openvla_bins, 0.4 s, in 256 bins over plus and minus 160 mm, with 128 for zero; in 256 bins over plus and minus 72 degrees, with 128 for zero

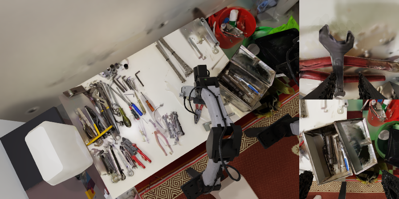R 535 -146 768, -24 -18 95, 85 -52 12, 94. L 261 -12 1022, 20 19 96, 14 -98 17, 32. Camera 1032, 0 -19 -98

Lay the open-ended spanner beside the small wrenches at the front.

128 128 128 128 128 128 255 128 127 107 127 128 128 87
